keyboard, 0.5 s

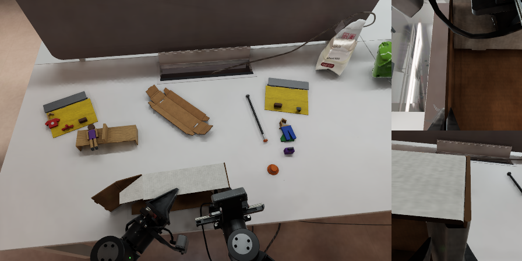R 65 650 205, -21 21 96, 98 0 21, 26. L -54 588 172, 62 -1 78, 0 100 1, 3. Camera 748, 0 86 51, 100 0 0

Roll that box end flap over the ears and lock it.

R> d6 w7 e5 x26 L> a1 x3
